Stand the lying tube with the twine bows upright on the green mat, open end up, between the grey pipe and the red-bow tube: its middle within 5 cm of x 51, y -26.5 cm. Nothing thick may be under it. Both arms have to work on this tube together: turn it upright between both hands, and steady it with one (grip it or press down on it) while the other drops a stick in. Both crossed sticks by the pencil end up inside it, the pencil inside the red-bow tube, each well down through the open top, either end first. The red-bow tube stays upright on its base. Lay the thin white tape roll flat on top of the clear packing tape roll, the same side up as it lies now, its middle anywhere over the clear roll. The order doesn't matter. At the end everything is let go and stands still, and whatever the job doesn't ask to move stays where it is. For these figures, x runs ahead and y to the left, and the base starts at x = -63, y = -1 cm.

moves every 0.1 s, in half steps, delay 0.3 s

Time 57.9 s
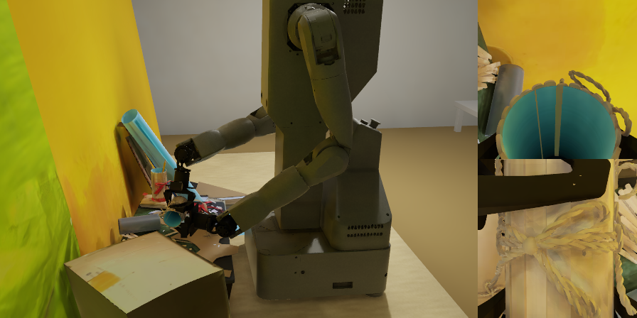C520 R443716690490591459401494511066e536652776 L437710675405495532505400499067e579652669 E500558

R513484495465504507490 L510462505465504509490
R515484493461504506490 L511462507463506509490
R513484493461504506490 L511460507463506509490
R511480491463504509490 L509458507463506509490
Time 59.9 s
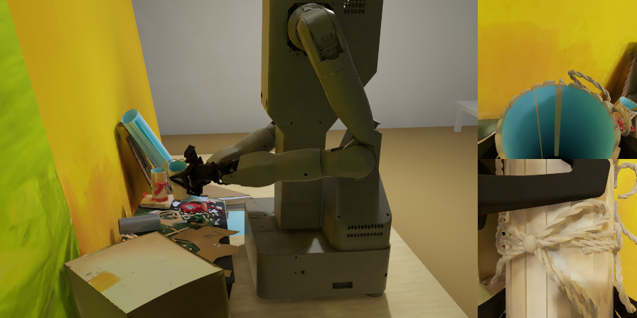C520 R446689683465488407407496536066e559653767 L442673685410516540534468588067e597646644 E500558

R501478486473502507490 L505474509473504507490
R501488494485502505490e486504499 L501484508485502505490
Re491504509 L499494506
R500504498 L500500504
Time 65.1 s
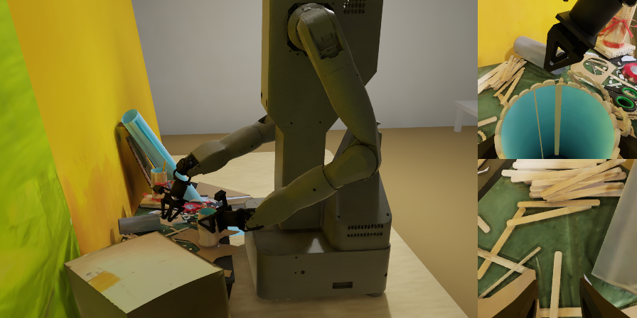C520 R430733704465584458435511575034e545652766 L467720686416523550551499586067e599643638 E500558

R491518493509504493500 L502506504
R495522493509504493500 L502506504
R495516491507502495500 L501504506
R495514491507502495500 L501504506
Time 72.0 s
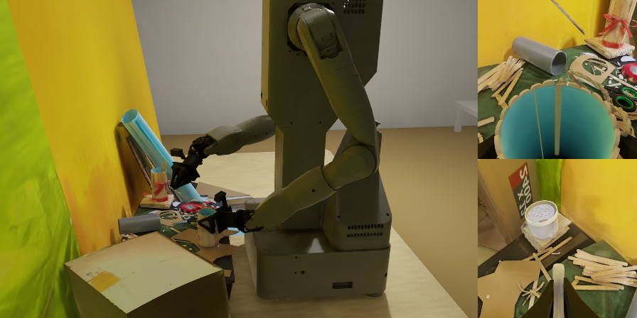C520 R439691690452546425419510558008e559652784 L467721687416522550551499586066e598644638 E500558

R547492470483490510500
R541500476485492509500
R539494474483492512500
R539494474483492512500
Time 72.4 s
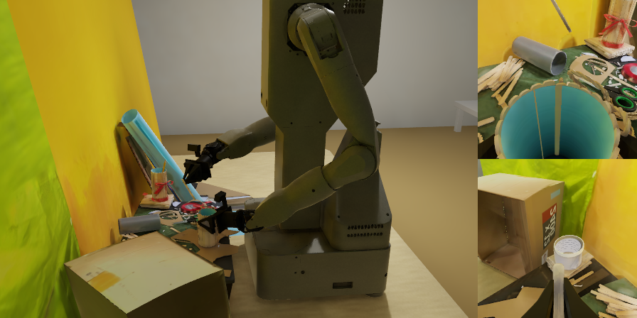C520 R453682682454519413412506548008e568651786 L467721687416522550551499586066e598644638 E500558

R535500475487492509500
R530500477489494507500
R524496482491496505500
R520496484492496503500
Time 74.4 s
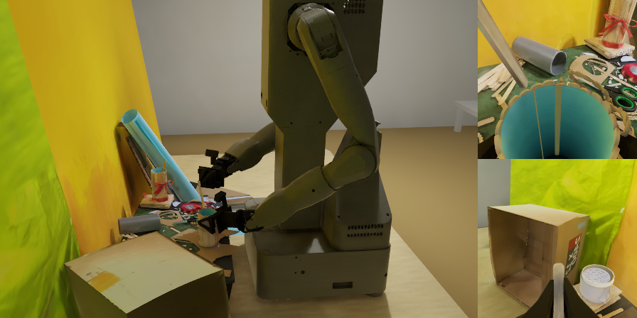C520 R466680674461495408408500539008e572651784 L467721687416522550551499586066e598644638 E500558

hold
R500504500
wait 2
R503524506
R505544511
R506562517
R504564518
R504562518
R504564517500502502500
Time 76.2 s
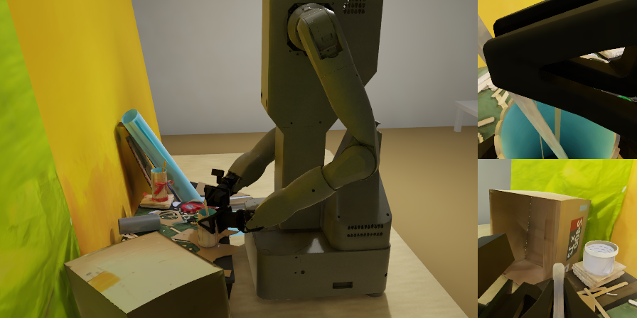C520 R470701679461492408408500539008e570651782 L467721687416522550551499586066e598644638 E500558

R512502523
R521496548
R519490570502506498500
R516496584507512495500
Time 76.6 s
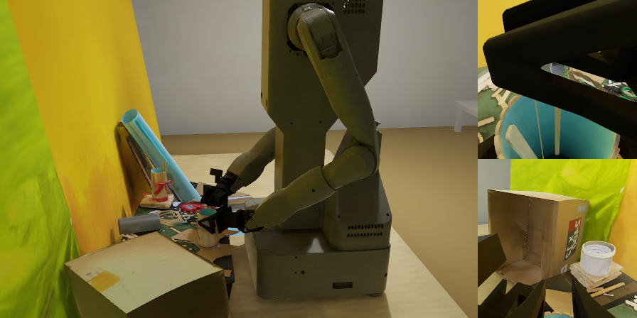C520 R469701680461492408408499539023e569651782 L467721687416522550551499586066e598644638 E500558

R509496573507512495500
R504492567507516495500
R495492574509522491500
R493488568507522493500
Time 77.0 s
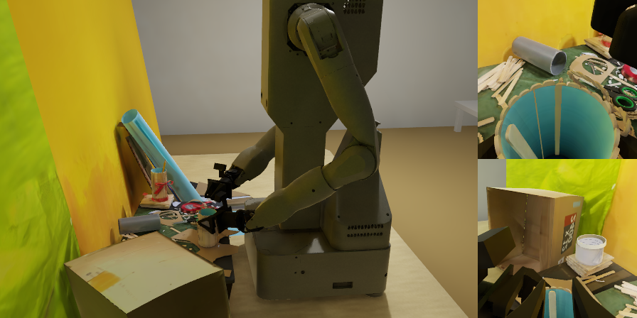C520 R472700690459495409409500541023e575649790 L467721687416522550551499586066e598644638 E500558

R500492566509522491500 L502486500
R495494574511524489500 L500466500
R497488570509522493500 L498458500
R497490568509520493500 L503454494
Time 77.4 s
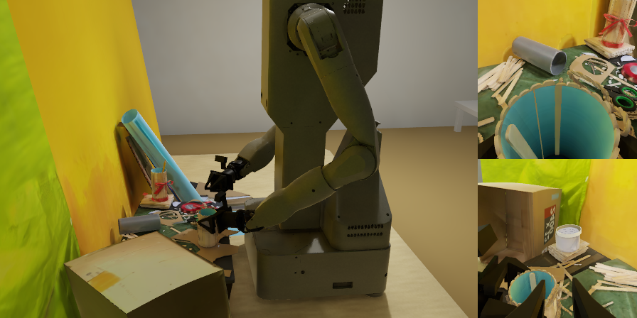C520 R471697704445504416417503555023e585645797 L467720687416522550551499586066e598644638 E500558

R495492572509522491500 L501448492
R495490568509522493500 L501444494
R495490568509522491500 L485450507
R495490570509522491500 L472456515
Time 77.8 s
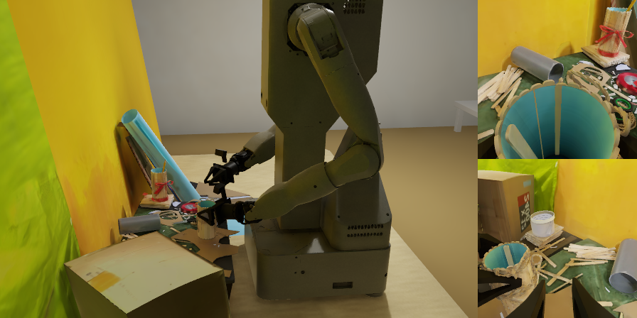C520 R469696718433515427427504568023e594641801 L467712689417522551552499585066e601642636 E500558

R494488566509522493500 L466458519
R494492566509522493500 L451468527
R496490564507520491500 L438480538
R493488568509522491500 L431486546
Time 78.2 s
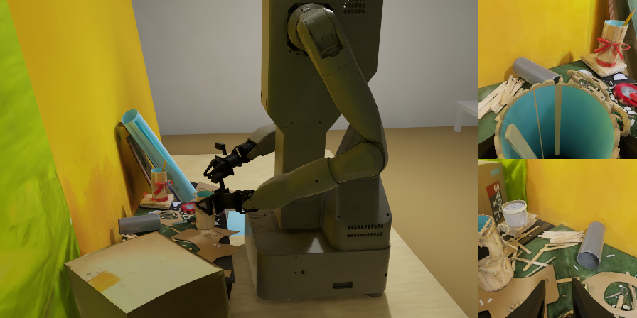C520 R467695732424525440439503579023e601637803 L464703690417523551552498586066e602641635 E500558

R493488556507518495500 L430490543
R496492538504514496500 L432498540
R497494534502512496500 L432500542
R498496522500508498500 L455498526
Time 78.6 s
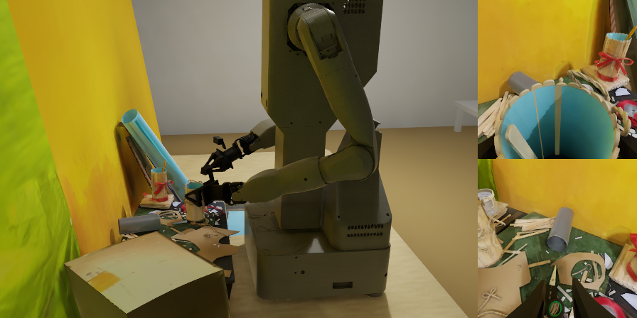C520 R466693746418534454451500587023e606634804 L454698698417522551552498585066e595645640 E500558

R497494512 L453496528500502502490
R498498502 L447502533
R498498502 L436506540
R496498502 L451494527
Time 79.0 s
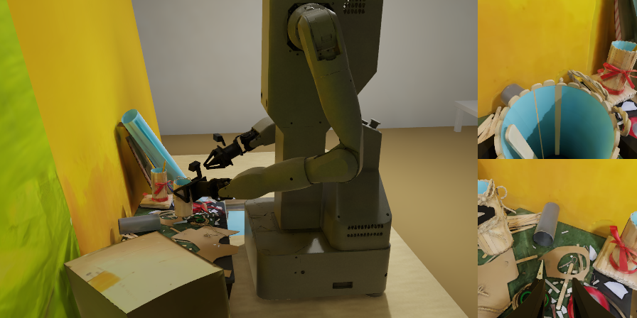C520 R466693751416537460456500590023e608632803 L443698706417521551552498585066e585649646 E500558

R498498504 L451490529
R498498504 L447500533
L440508542
L453494530
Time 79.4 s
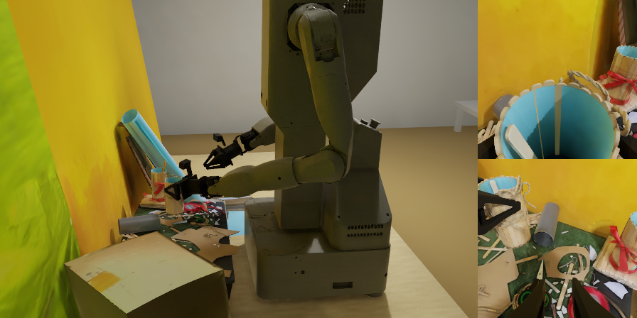C520 R466693751416537460456500590023e608632803 L434698711417522552553499585066e577651650 E500558

L451490529
L444498535
Re495502512 L438506540
Re495502512 L453494530
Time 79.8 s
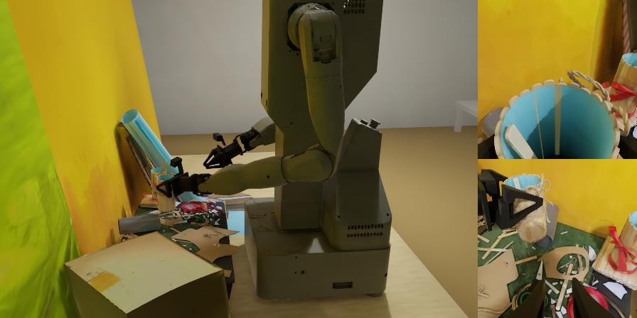C520 R466692751416537460457500590023e608632803 L426699718417522552553498585066e568653656 E500558

L453488532502502504490
R498504498 L447498533
R498502498 L438508540
L453494528
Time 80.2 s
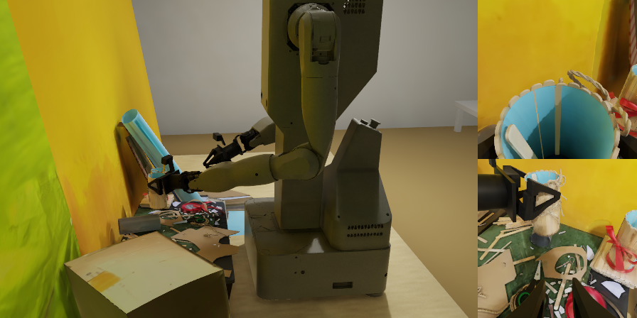C520 R465692752416537461458500591023e608632804 L416699725418522552553499585066e559653662 E500558

R502504498 L452486536
R500504500 L446496537
L440508542
L453492530
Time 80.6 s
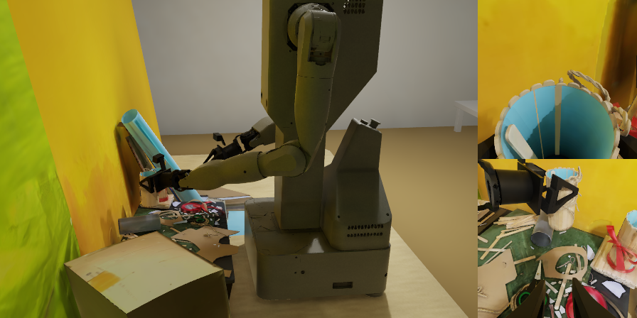C520 R466692752416537461458500591023e608632804 L407700731418523552554499584066e549652667 E500558

R502504500 L461508524500502502490
R502504498 L466538521e442486515
Re495502512 L479544512e453490506
Re495502514 L486532499
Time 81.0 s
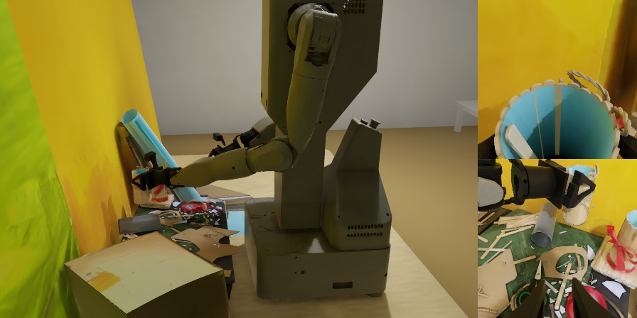C520 R466693752416537460457500590023e608632804 L398700737418523553554499584066e539650673 E500558

R500504502 L489528491
L495540493
L498532500
L496522502
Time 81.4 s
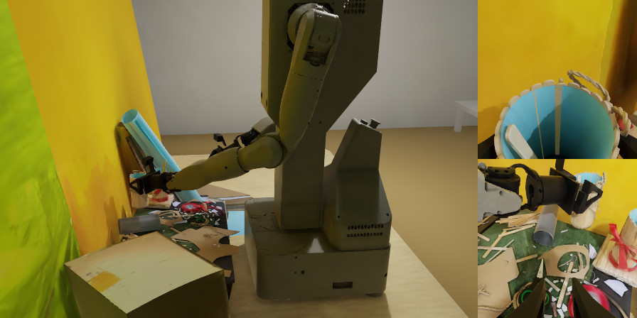C520 R466693751416538460457500590023e608632806 L395706741419522554555499583066e531648675 E500558

L494516499e478496494
L492512499e479496492
L492512495
L491512489
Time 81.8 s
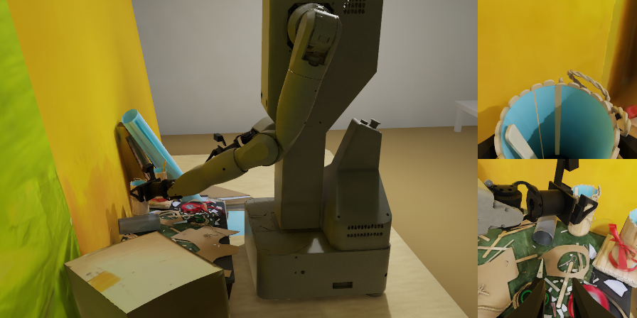C520 R466693751416537460457500590023e608632806 L395714740419524553555500584066e528646677 E500558

L497518494
L496516496
Re495502510 L494506497
Re495502510 L494498499
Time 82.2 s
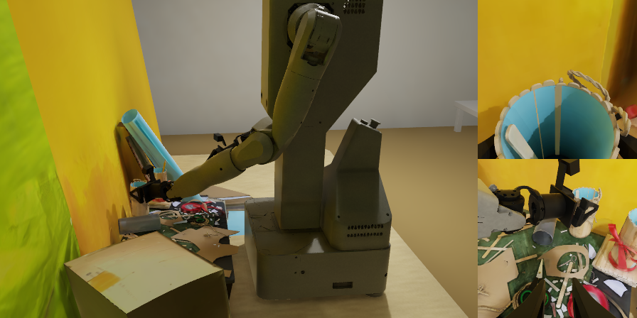C520 R466693751416537460457500590023e608632806 L395715741419523554555499583066e525645677 E500558

L494496499
L494496499
L496498498
L494498497
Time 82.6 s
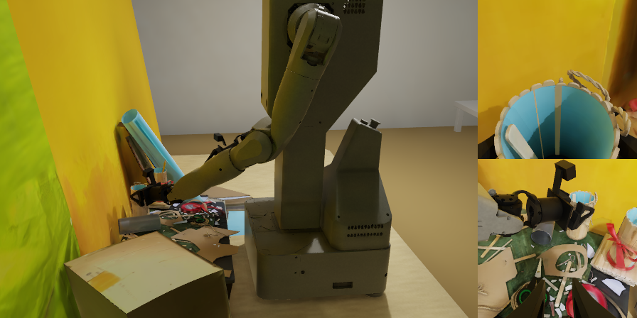C520 R466693752416538461458500591023e607631807 L395718740419524553555500584066e524644678 E500558

L496500498
hold
hold
hold
hold
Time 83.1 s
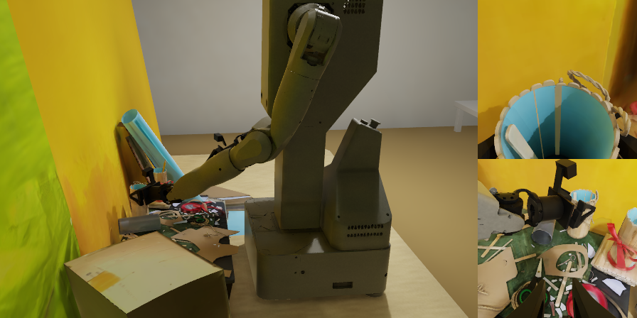C520 R467693752416538461457500591023e607631807 L395718740418523553554500584066e523644678 E500558

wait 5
L500508498
L500514496
L498516496
L498514498
L498508500
L498506502
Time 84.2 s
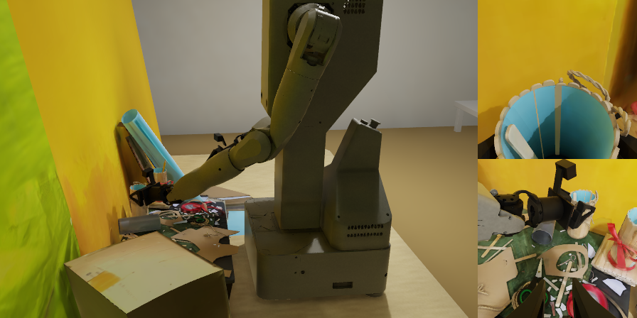C520 R467693752416538461457500591023e607631807 L395718740418522553554500584066e523644678 E500558

L498506502
L498508500e487500491
L498506500e487500489
L496506498
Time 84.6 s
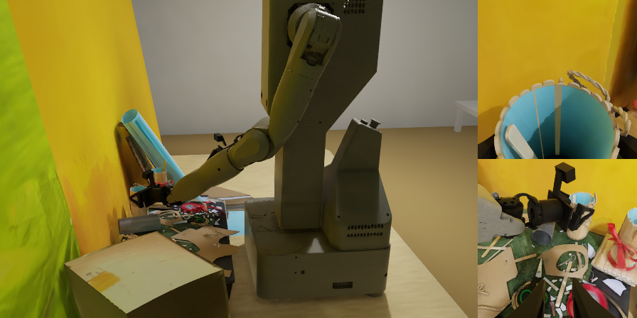C520 R467693752416538461457500591023e607631807 L395720739418522553554500584066e522643679 E500558

L495506491
L499506494
L500504496500500500523
L500504498500500500523
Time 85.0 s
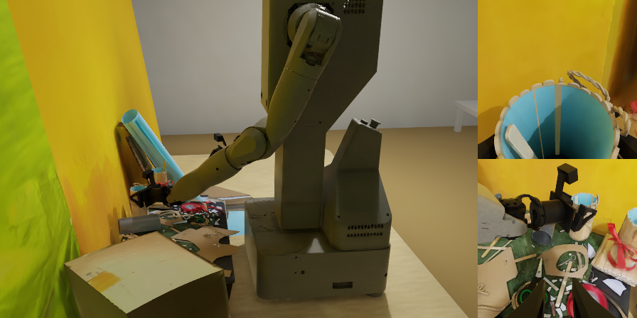C520 R467693752416538461457500591023e607631807 L395720741419522554555499584066e520643679 E500558

L502506496500500500521
L502504498
L522500484
L541494474
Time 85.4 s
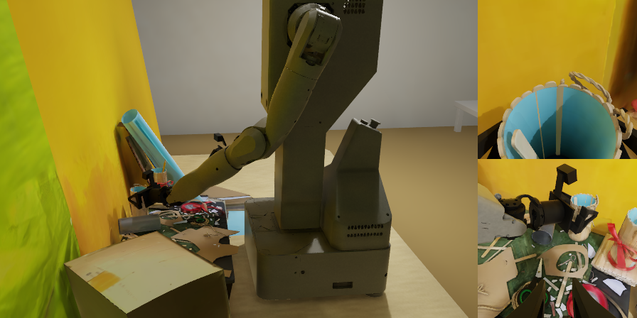C520 R467693752416538461457500591023e607631807 L394720740418522554555499584086e520643678 E500558

L562498460e576538419
L577510453e582534417
L577510449493500493500
L569506446491500491500
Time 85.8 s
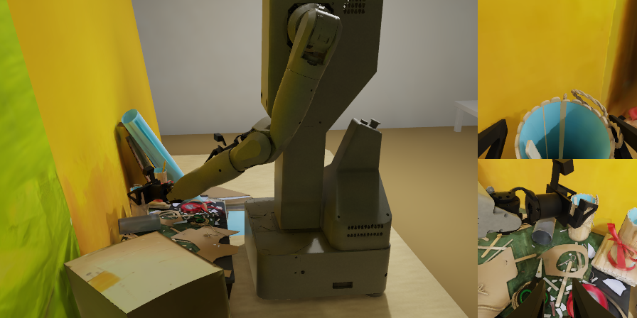C520 R467693752416538461457500591023e607631807 L396715738418519554555499584087e525645672 E500558

L568510456484504482486
L568518458476506474486
L568520456473506471480
L568522458473508471488
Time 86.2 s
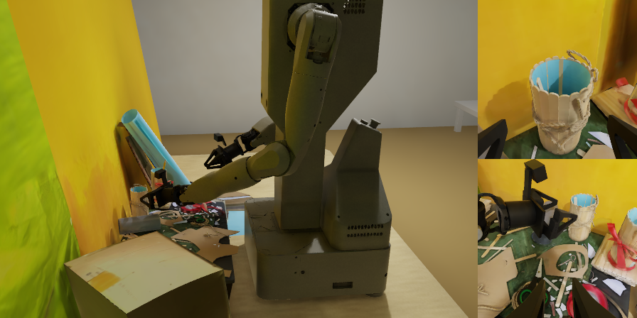C520 R467693752416538461457500591023e607631807 L410716729420527553555500584084e540650657 E500558

L570524460473508469482
L568522460473506469489
L562522464473506471483
L557524467473508471489
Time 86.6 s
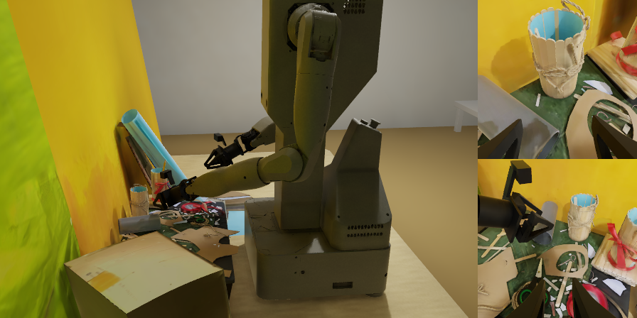C520 R467693752416538461457500591023e607631807 L423719721430552548559504581058e548650645 E500558

L547534474475508471486
L534538479475508471493
L511544491476506476495
L492544497480504480500
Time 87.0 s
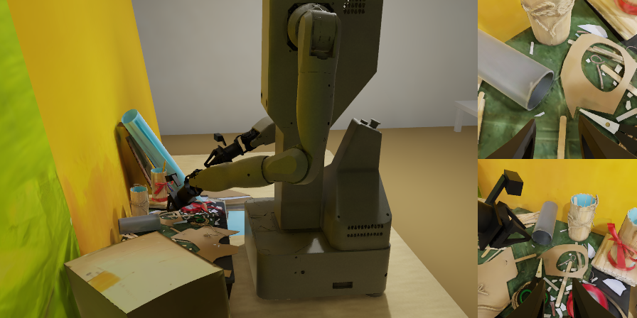C520 R467693752416538461457500591023e607631807 L434723714444572540563506578037e551649638 E500558

L489540507485504485500
L493528511491504489500
L493524509493502491500
L495524506493502491500
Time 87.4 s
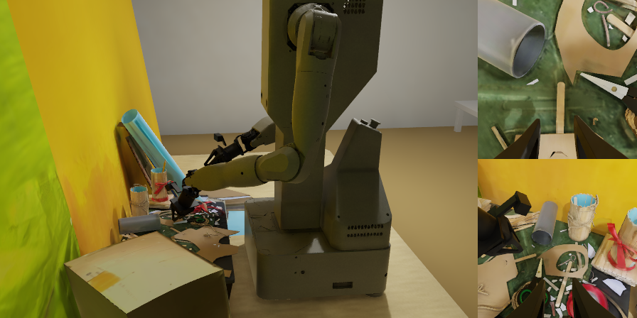C520 R467693752416538461457500591023e607631807 L439733710460587529567507574029e546648638 E500558

L495522506493502493500
L495518510495502493500
L495516508495500493500
L495516508494502495500
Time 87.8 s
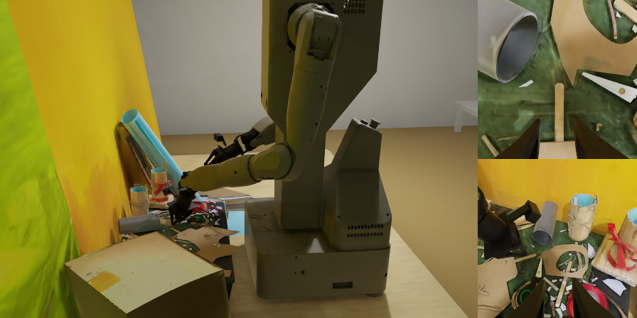C520 R467693752416538461457500591023e607631807 L438738711467591524569506572029e540648642 E500558

L495516508496502496500
L497514506496502496500
L498508504
L499504506
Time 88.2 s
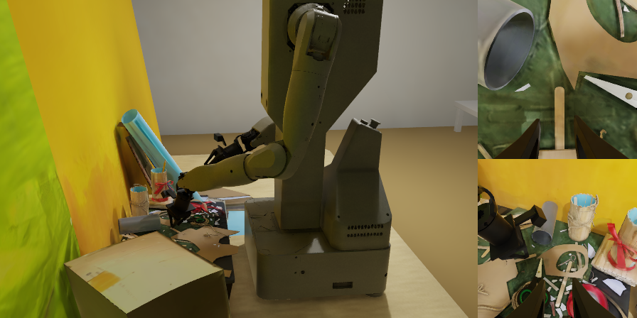C520 R467693752416538461457500591023e607631807 L437741711470593521569506572029e537648645 E500558

L501502506
L502504504
L502504504
L502504504
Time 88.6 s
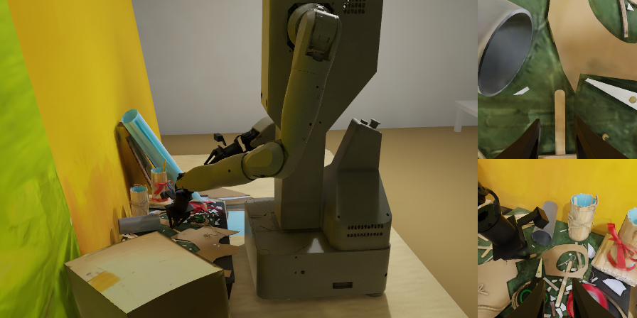C520 R467693752416538461457500591023e607631807 L437742712472594519570506571029e535647646 E500558

hold
hold
hold
L500508500500500500494
L500514500500500500494
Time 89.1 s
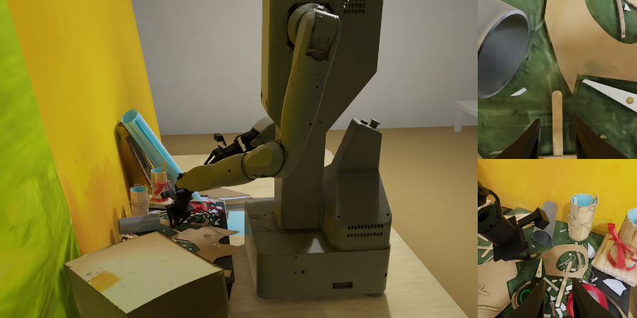C520 R467693752416538461457500591023e607631807 L437742712472594519570506571029e535647646 E500558

L500514500
L500510502
L498508504
L498508502
L498508502
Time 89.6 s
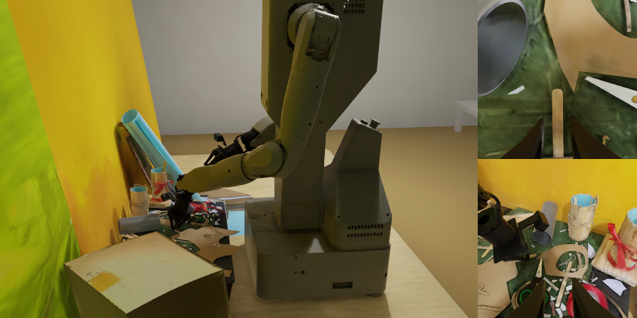C520 R467693752416538461457500591023e607631807 L437744712473594519570506571023e534647647 E500558

L498508502
L498508502
L498506502
L500508502
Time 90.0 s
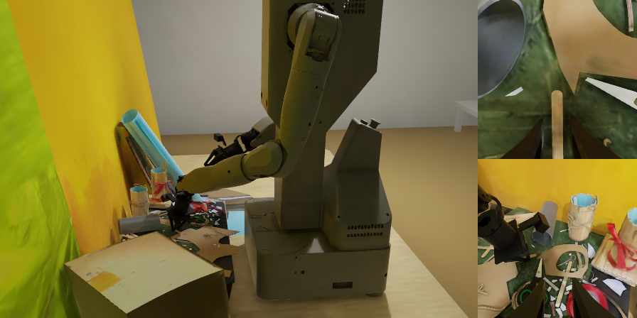C520 R467693752416538461457500591023e607631807 L437745712473594519570506571023e534648648 E500558

L500506504
L500506504
L500506502502500500483
L500506502502500502483
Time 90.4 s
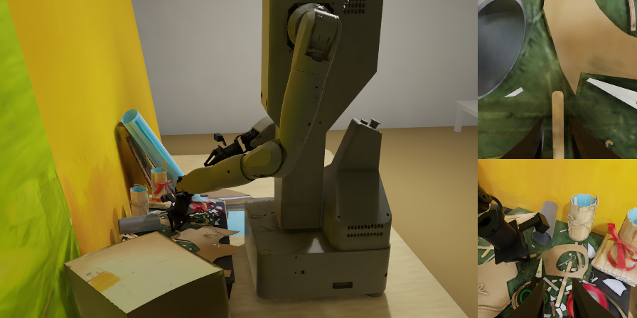C520 R467693752416538461457500591023e607631807 L437745712473594519570506571023e534647648 E500558

L498506498500498502493
L500506498e495500493
L498506500e495500493
L498506498
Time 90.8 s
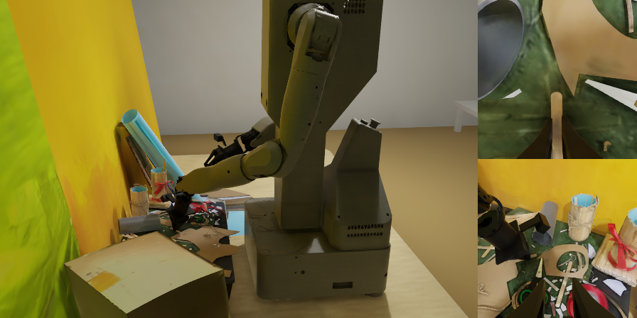C520 R466693752416538460457500590023e607631807 L437745712473594519570505571009e534647648 E500558

L498506498
L500506498
L500506498
L500506498
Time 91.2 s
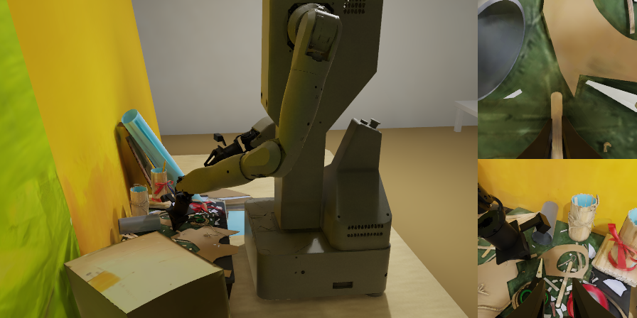C520 R466693752416538460457500590023e607631807 L437746712473594519570505572009e533647647 E500558

L500506498
L500506498
L500506498
L500506498
L500506498
L500506498
L500506498
L500506498
L500506498
L494494503509500511500
L487484509518500520500
L480482518517500516500
L474488520509500507500
L463476529511498509500
L454458538515498515500
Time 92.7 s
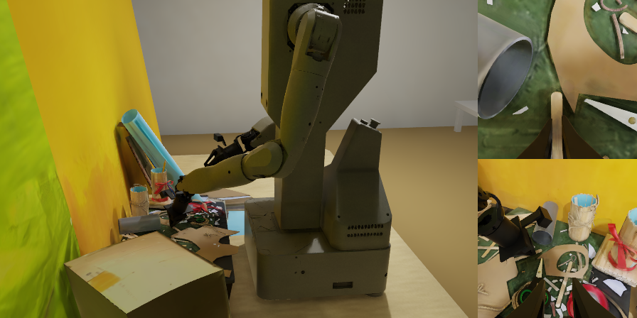C520 R466693752416538460457500590023e607631807 L434742715465590526570507571009e534647647 E500558

L467432527520498520500
L483416514526498525500
L491406505527498529500
L507422489524498526500
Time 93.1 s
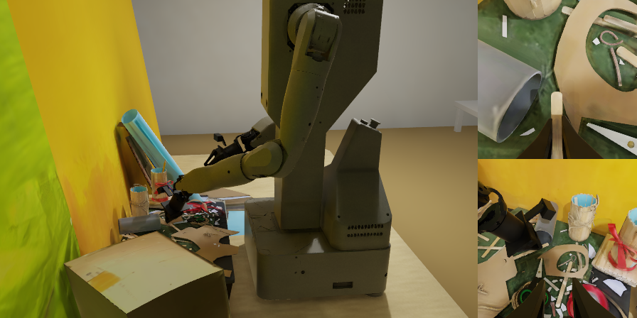C520 R466693752416538460457500590023e607631807 L428737720457584533568506573009e535648647 E500558

L511424491524498524500
L504416498526496525500
L496412502528496527500
L496414504528498527500
